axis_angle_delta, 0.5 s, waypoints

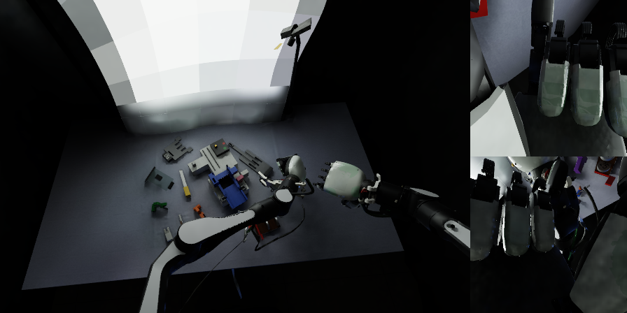R 356 -313 197, -32 36 -88, -67 -74 -6, 54, tips 50 115 67, 57 39 75, 21 75 0, 32 74 -16, 44 72 -32. L 499 -187 43, 12 13 -98, 68 -74 -1, 54, tips 36 -113 69, 39 -37 77, 15 -76 5, 30 -74 -7, 46 -73 -20. Camera 135 9 953, 45 -5 -89, -11 -99 0

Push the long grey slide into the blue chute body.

right position: 0.0 0.0 0.0; rotation: 0.18 0.65 -0.74 0.1; gripper: 6.1; thumb: 0.0 0.0 0.0; index: 0.0 0.0 0.0
left position: 2.1 2.1 -2.6; rotation: 0.54 -0.43 0.72 0.5; gripper: 6.0; index: 0.0 0.0 0.0
